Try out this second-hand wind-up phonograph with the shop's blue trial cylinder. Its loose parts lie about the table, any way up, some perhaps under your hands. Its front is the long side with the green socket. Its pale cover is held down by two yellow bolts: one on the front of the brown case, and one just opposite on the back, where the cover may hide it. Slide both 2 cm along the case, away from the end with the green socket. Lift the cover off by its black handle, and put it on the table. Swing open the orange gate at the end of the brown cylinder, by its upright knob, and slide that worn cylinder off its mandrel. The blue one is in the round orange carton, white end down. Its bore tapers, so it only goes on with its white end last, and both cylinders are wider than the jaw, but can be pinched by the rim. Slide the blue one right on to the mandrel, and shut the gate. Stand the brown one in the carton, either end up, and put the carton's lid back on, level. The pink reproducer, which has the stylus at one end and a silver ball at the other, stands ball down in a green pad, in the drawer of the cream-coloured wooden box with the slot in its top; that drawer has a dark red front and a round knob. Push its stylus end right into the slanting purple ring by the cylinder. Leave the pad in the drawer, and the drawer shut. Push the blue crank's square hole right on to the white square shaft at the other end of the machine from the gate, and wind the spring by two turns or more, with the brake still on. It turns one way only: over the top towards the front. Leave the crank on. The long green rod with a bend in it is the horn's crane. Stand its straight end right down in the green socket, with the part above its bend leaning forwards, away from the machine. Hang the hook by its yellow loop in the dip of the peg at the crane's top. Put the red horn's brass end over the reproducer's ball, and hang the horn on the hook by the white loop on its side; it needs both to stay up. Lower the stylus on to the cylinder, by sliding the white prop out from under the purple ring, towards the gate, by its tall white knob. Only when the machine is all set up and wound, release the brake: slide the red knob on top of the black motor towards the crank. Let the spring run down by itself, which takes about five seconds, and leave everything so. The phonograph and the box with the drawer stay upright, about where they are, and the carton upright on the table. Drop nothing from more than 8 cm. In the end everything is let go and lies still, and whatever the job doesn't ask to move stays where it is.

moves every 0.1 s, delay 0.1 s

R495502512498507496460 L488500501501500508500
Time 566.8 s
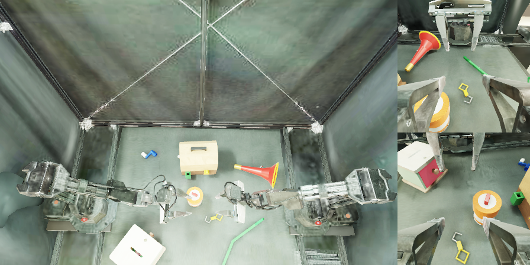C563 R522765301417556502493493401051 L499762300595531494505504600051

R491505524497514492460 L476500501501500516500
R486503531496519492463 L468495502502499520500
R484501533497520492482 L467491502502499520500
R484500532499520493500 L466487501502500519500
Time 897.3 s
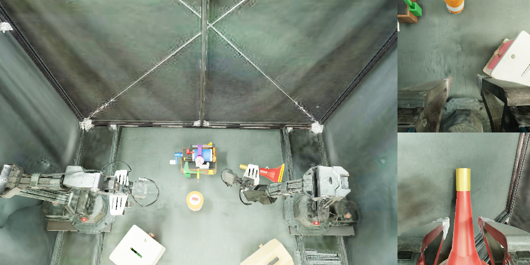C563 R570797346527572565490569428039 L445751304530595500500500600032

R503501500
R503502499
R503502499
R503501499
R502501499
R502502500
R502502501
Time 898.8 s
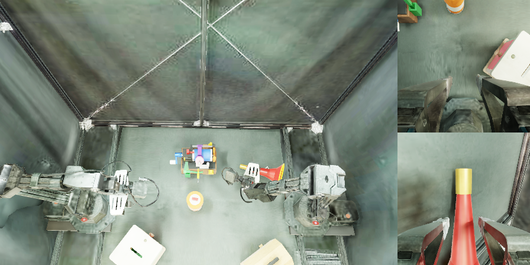C563 R572801349527572564490569428039 L445751304530595500500500600032

R501503503
R501501502
hold
hold
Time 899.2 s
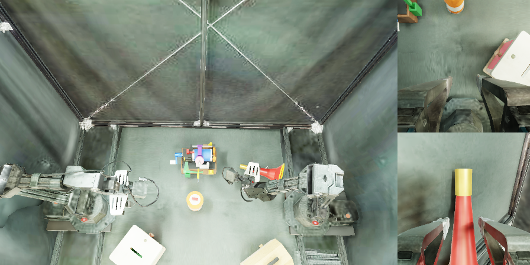C563 R572802351527572564491569428039 L445751304530595500500500600032

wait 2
R500500500499500500461
R500500499499500500461
R500500500500499500473
R500500500500499500473
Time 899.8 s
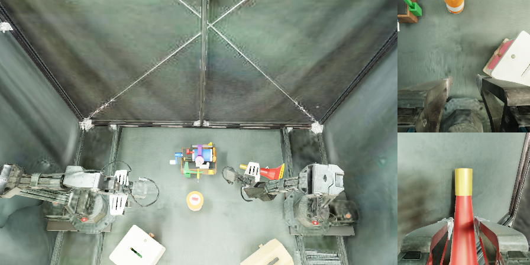C563 R572802351527572564490568428028 L445751304530595500500500600032

R500500500500500500473
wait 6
R500493500498500501490
R500486500496501502490
R499485501490504505490
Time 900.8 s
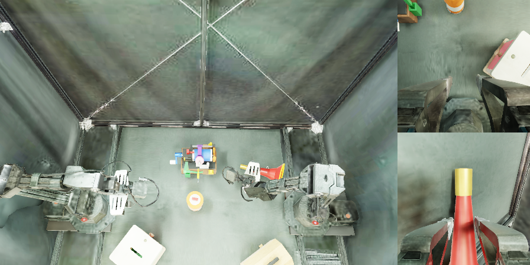C563 R573801350527573563491567426028 L445751304530595500500500600032

R497488500484506508490
R495491501481507510490
R493492501481507511490
R492492500481507511490
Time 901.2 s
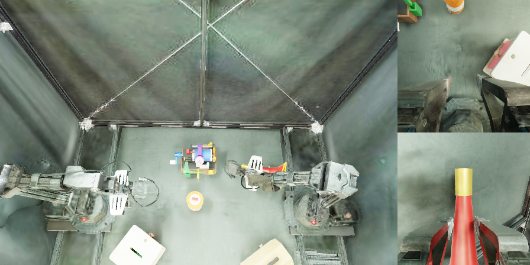C563 R574799350525585545483550415028 L445751304530595500500500600032

R492493500481508511490
R491493500481508512490
R491494501481508512490
R491494501481508511490
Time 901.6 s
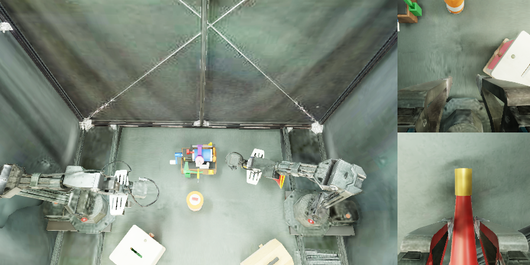C563 R573798349519596521472525407028 L445751304530595500500500600032

R491495501480508511490
R491497500480507510490
R492499501480507510490
R492500500480507510490
